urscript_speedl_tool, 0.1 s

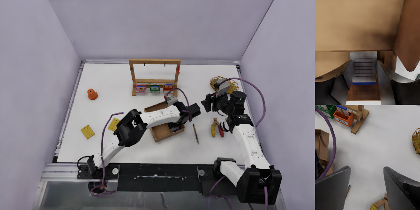R 268 773 476, -40 42 82, 90 0 43, 56. L 96 936 417, -18 87 46, 93 -1 37, 43. Camera 974, 1 87 50, 100 -1 0

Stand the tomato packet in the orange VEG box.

speedl(in_tool([0.000, 0.000, 0.000, 0.00, 0.00, 0.00]), a=5) # right
rq_move(95) # right
speedl(in_tool([0.068, -0.017, -0.107, -0.13, -0.19, -0.03]), a=5) # left
rq_move(166) # left
